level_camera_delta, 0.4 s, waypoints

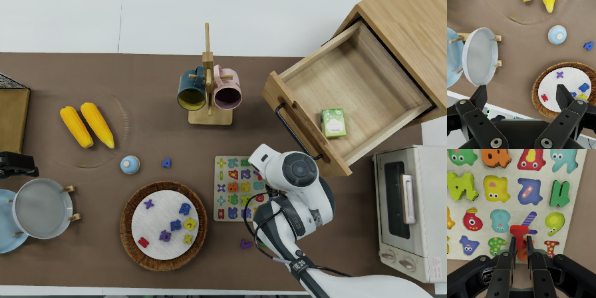R 144 819 30, -2 100 0, -6 0 100, 16. L -433 504 10, -1 100 -10, 94 4 34, 87. Camera 859, 0 99 15, 100 0 0

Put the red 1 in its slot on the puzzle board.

R498499511501500500484 L500500500500500500501
